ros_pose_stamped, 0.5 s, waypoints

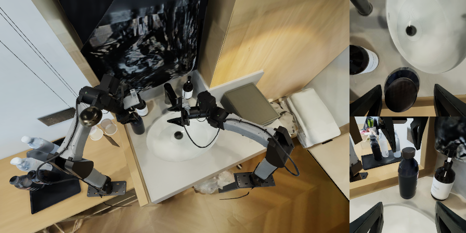R 279 44 177, 6 97 -22, 100 -6 -1, 60. L 287 213 187, 11 -48 -87, -95 -32 6, 59. Camera -102 46 889, 46 -3 -89, -6 -100 0
right_pose: {position: {x: 0.2792, y: 0.0444, z: 0.1765}, orientation: {x: -0.571, y: -0.535, z: -0.452, w: 0.429}}
right_gripper: {position: 0.0599}
left_pose: {position: {x: 0.2869, y: 0.2129, z: 0.1868}, orientation: {x: 0.789, y: -0.559, z: 0.191, w: 0.171}}
left_gripper: {position: 0.0593}

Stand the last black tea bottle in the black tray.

right_pose: {position: {x: 0.2793, y: 0.0444, z: 0.1767}, orientation: {x: -0.571, y: -0.535, z: -0.451, w: 0.429}}
left_pose: {position: {x: 0.2925, y: 0.2182, z: 0.1530}, orientation: {x: 0.768, y: -0.597, z: 0.182, w: 0.148}}
left_gripper: {position: 0.0599}
